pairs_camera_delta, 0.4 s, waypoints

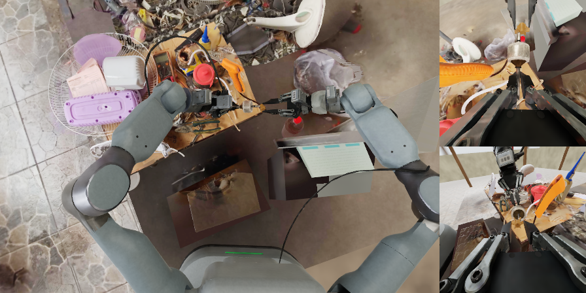R 162 -139 1000, -91 3 42, 6 -98 18, 28. L 62 -145 1033, 71 -1 70, 2 100 0, 7. Camera 1055, 0 -17 -99

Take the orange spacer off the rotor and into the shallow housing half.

R: position x=+10 y=-6 z=-10 rotation rx=+0.6 ry=-0.4 rz=+0.5 grip=-28 | L: grip=-7
